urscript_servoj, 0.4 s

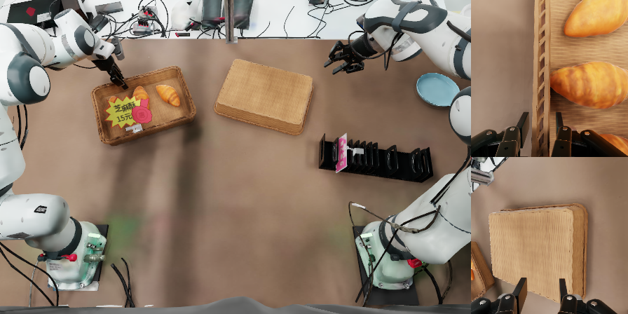R joints 48 6 -42 -124 47 132 -8, 580 -368 247, 16 51 -85, -26 -81 -53, 40. L joints 2 43 -3 -90 -19 126 81, 673 475 44, -9 -30 -95, -92 -34 20, 35. Camera -180 -18 1075, 43 0 -90, 0 -100 0
servoj([0.8446, 0.0976, -0.7292, -2.1650, 0.8190, 2.3113, -0.1387]) # right
rq_move(140) # right
servoj([0.0428, 0.7582, -0.0596, -1.5637, -0.3294, 2.2058, 1.4068]) # left
rq_move(154) # left

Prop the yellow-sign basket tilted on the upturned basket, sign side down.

rq_move(138) # right
servoj([0.0416, 0.7580, -0.0604, -1.5723, -0.3338, 2.2212, 1.4125]) # left
rq_move(255) # left
